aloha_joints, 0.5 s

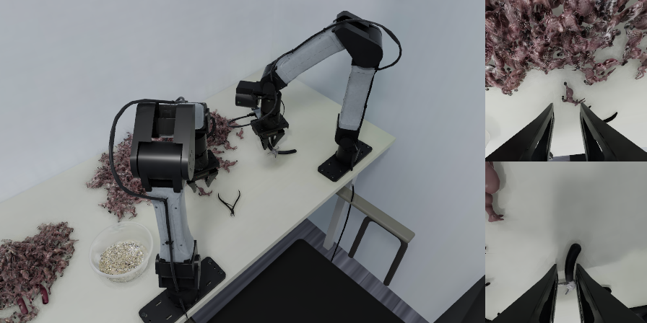R joints 33 91 48 -48 0 54, 204 -178 13, -1 0 -100, -37 -93 0, 28. L joints -46 99 64 -55 0 -31, 202 99 38, -1 2 -100, -26 -96 -1, 38. Camera -336 447 787, 50 -48 -72, -69 -73 0
[-0.803, 1.733, 1.111, -0.967, -0.002, -0.541, 0.39, 0.571, 1.590, 0.845, -0.834, -0.005, 0.946, 0.28]

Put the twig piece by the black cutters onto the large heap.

[-0.795, 1.771, 1.064, -0.867, -0.003, -0.515, 0.41, 0.574, 1.525, 0.957, -1.017, 0.001, 0.952, 0.28]
